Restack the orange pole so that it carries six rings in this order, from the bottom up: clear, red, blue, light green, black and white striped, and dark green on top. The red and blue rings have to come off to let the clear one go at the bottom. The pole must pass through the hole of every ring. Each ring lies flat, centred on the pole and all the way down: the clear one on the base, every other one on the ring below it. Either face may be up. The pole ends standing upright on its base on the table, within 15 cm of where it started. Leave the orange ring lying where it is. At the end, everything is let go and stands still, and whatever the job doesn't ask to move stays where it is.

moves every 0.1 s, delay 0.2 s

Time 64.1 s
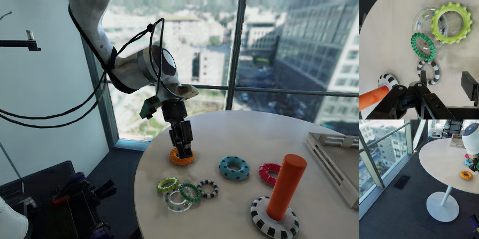C528 R502589352523576439470565570056e424455334

R483494480501497497500
R488497482500497497500
R492499483500497498500
R495498485500498498500
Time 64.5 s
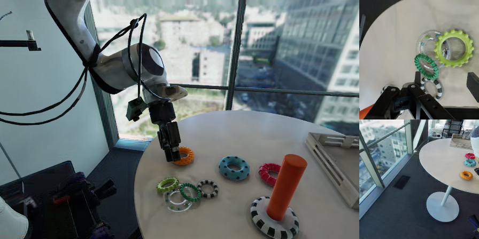C528 R493588347523577440469564570065e419451329

R498498487500498498500
R500497488500498497500
R500497489500498497500
R500497489500498497500
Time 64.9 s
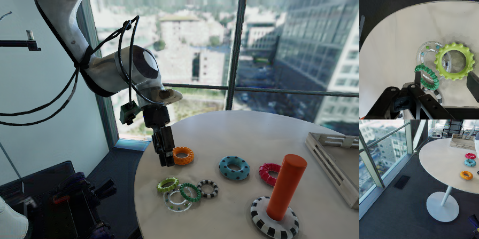C528 R490590343523577441468564570065e417449327

R502496490500498497500
R504495492500498497500
R506495494500498497500
R507494495500498497500
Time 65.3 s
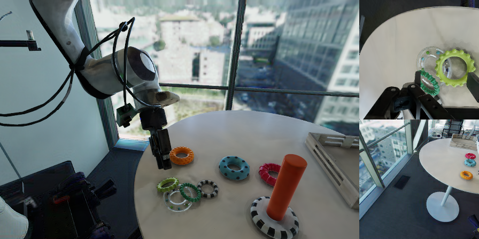C528 R488590342523577441469564571065e416449327

R507495495500498498500
R506495496
R503497497
R501498499
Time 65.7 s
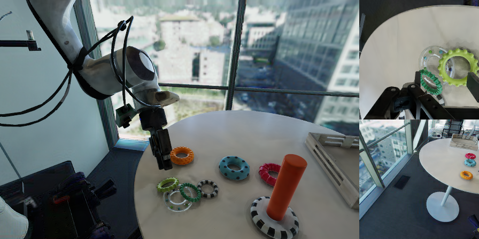C528 R489590341525577441469564570065e416448326

hold
hold
hold
hold
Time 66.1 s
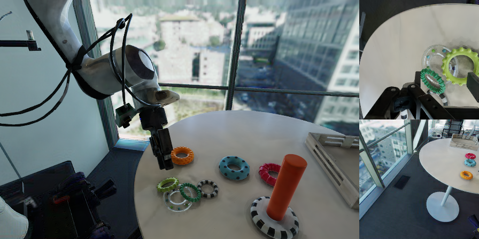C528 R489589340526577441469564570065e415448325

R503512495500502500500
R506523490500504499500
R508529486500506499500
R508533486500506499500
R508529489500505500500
R508523493500503500500
R508517496
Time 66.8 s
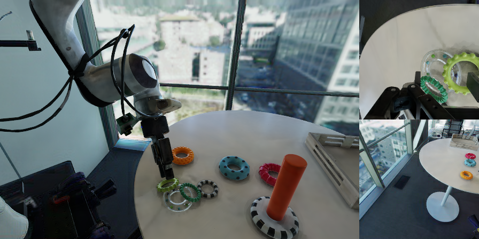C528 R490595336524577441472564572065e419450327

R508513497
R508511499
R507511500
R507511501
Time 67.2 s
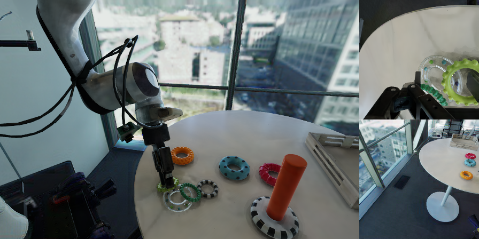C528 R490599334523577441473563572065e422451328

R507512501
R507511502
R507510502
R507509503
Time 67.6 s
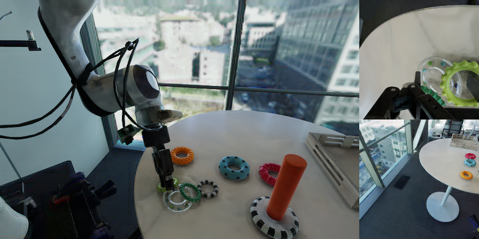C528 R490600334523578441473563573065e422452329

R506508505
R501507512
R496506518
R491506526
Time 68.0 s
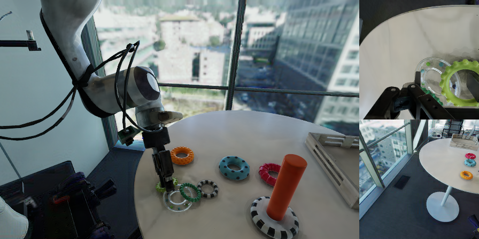C528 R490601334523578441473563573065e423452329

R486506531
R483505533498503500500
R481504532497503500500
R484502527496504500500
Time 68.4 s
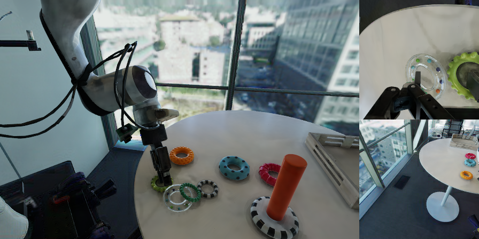C528 R488602340525578443472562573065e422453331

R487501521496504501500
R492499513497504501500
R496497507497504501500
R498488502497502501500
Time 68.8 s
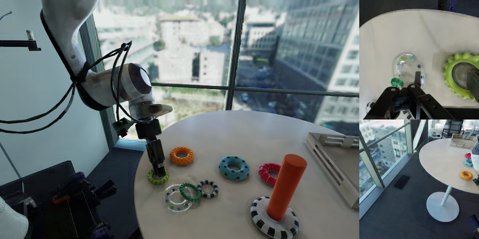C528 R484602348525578443472562573065e421453333

R498478500497499501500
R498475497497491501500
R497473493496484501500
R496476488496478501500
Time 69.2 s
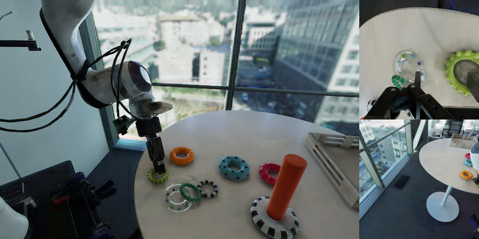C528 R484600348526578443472562573065e420452333

R495480486497475501500
R495484487498474502470
R496485486499474502470
R498488488499482502474
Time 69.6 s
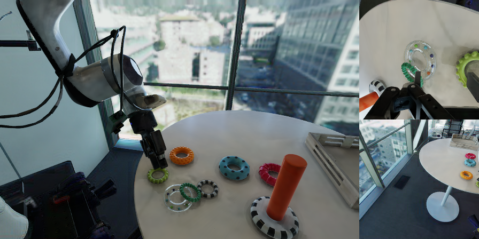C528 R484593346540576449455565561061e413448326

R499491491500490502483
R500494496500495501493
R502496499
R503498499
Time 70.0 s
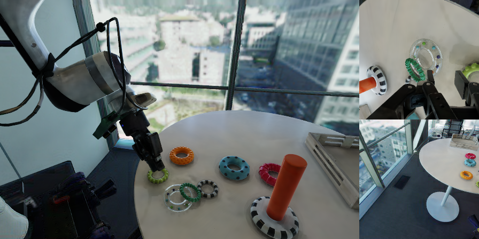C528 R483591343546576455446565554034e409445321

R503498499
R503499499
R503499499
R502499500
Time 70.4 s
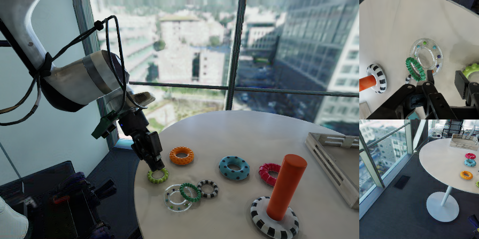C528 R483591343546576455445564553035e408445320

hold
hold
hold
hold
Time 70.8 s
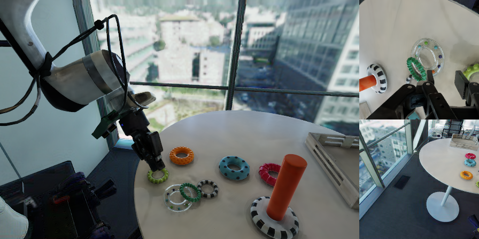C528 R484590343546577455445564553035e408445320

R508511495
R515522489
R519530485
R521536484501502499500
R517533490
R513528495
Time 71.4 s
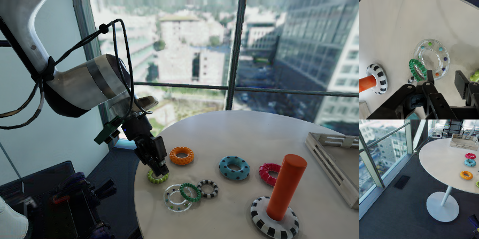C528 R487593339547576456444564552035e411446321

R509520500
R506514503
R505511503
R505510502
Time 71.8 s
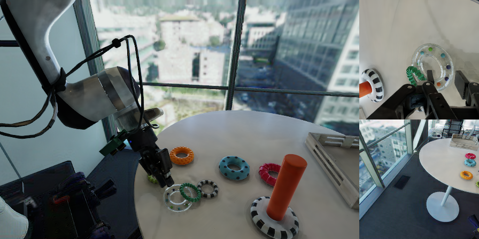C528 R490600336547577456444564552035e417449324

R505512500
R505514499
R505515498
R506516498
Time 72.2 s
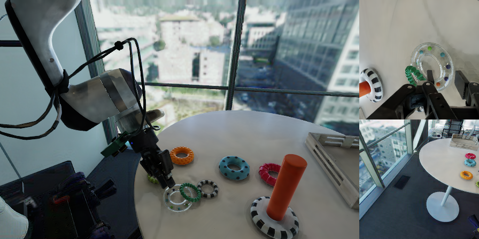C528 R491601336548576456444565552035e419449325

R505513499
R504511501
R504509502
R503508503
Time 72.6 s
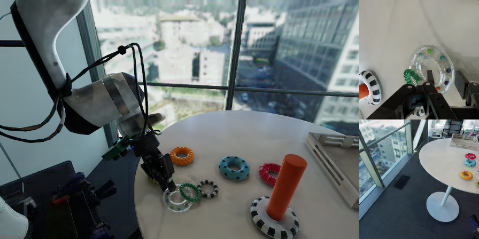C528 R491603335547576456444564552035e421450326

R503507502
R502507502
R502506502501502500466
R501506501500501500466
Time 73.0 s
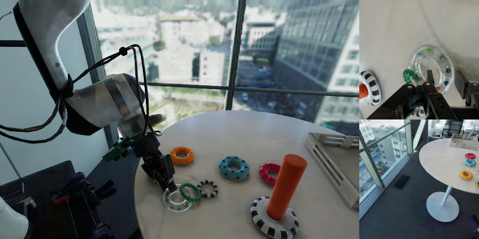C528 R492603335547576456445564553035e421451326

R500505501500501500470
R500503500500501500479
R499503500500500501479
R499503500499500501480
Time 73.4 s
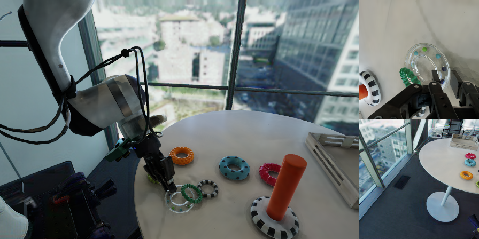C528 R493604336547576456446564554021e422451327

R499503500
R499503500
R499503500
R499503500
R496501501
R494499503
R482497500
R471495497
R459494495
R449493492
R446486489
R448478487
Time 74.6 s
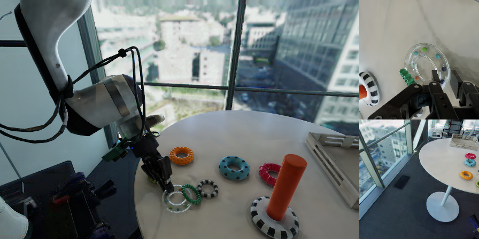C528 R489604336547577457445564554021e421451327

R468459488498503501490
R491441492497503499490
R521431496495504497490
R540430497494505496490
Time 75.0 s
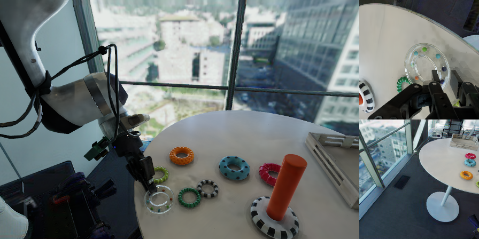C528 R479600335545578456445563555021e413447322

R551435498493506496490
R557441498493507497490
R559445498492508498490
R559448499492509499490
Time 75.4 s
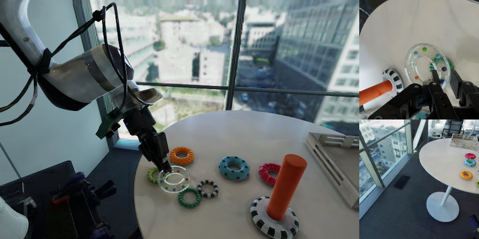C528 R492584336547574452451567555021e407444316

R559451501492509500490
R560453503492509500490
R561455502492509500490
R561457502492510500490
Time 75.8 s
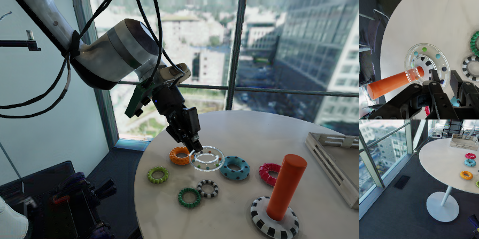C528 R512568336547569444459573555021e410445317

R555466497493509501490
R548475493494509502490
R541483489495508502490
R528488490496507503490
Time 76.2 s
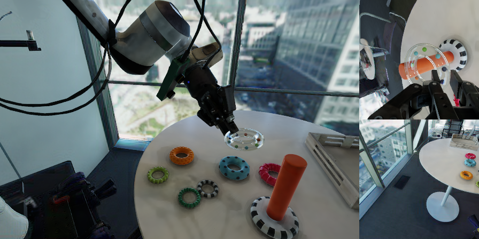C528 R531556336545563437467577554021e417448322

R522492489496506503490
R516494489496505503490
R512495489497504503490
R509495489497504503490
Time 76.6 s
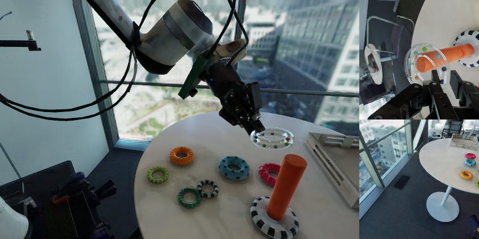C528 R543554332543561433471580553021e425452326

R506494490497504503490
R504493492498503503490
R502493494498503503490
R501492494498502504490
